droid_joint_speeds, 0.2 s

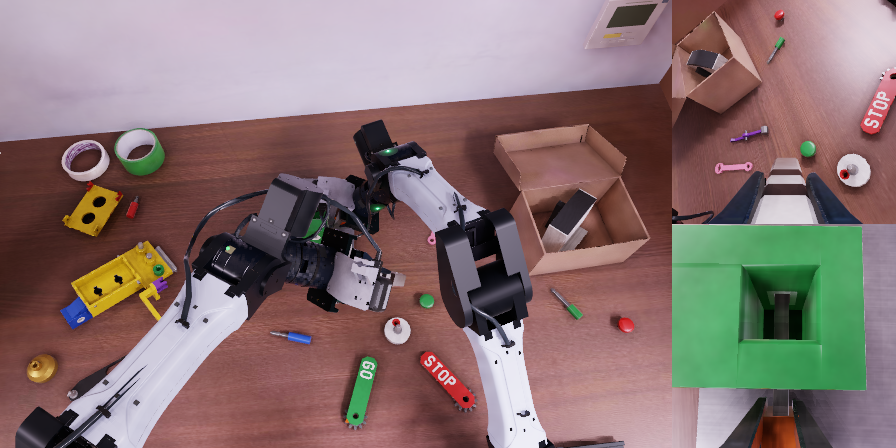R joints 15 137 109 -49 -29 -64, 467 -32 39, 6 52 -85, 99 -12 0, 14. L joints -36 91 78 -39 43 75, 262 -71 247, -2 -82 -58, -82 34 -45, 20. Camera -1 1 919, 47 -3 -88, -9 -100 -2

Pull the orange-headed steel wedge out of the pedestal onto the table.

[0.01, 0.02, 0.04, -0.01, 0.00, 0.02, 1.00, 0.00, 0.00, 0.00, 0.00, 0.00, 0.00, 1.00]
